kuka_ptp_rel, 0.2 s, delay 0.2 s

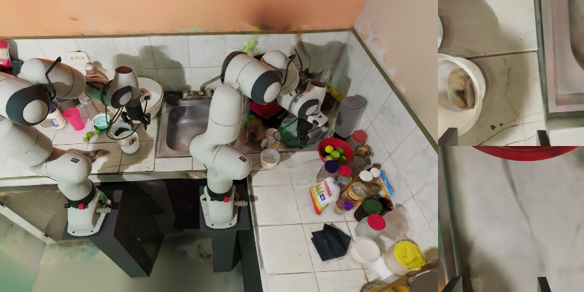R joints -34 10 -24 -134 -2 138 38, 243 -732 121, -14 2 -99, -99 7 14, 61. L joints -17 -13 -17 -151 -3 137 -25, 346 91 178, 0 4 -100, -10 -99 -4, 64. Camera -599 -267 1189, 62 -3 -78, -5 -100 0

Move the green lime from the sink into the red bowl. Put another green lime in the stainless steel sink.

R: PTP_REL {A1 0.90, A2 -2.17, A3 1.16, A4 -2.54, A5 -0.81, A6 -0.14, A7 -2.30}
R: GRIP(61.7)
L: PTP_REL {A1 1.51, A2 0.49, A3 1.50, A4 -0.78, A5 0.76, A6 0.95, A7 3.22}
L: GRIP(63.6)
